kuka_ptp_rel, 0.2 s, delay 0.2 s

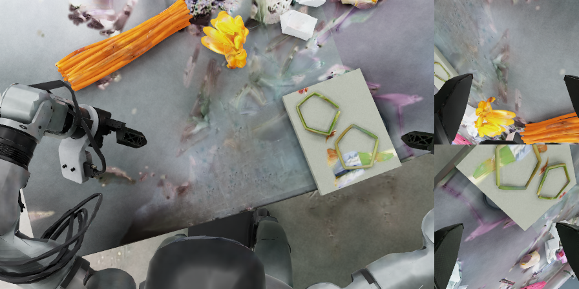R joints -89 -77 104 65 -101 -61 -73, 261 -357 142, 25 37 -89, 22 88 42, 80. L joints -122 74 -117 17 66 -73 27, 257 176 144, -3 -44 -90, 25 86 -44, 81. Camera 151 1 871, 13 1 -99, 4 -100 -1

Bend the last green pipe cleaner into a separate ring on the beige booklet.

END
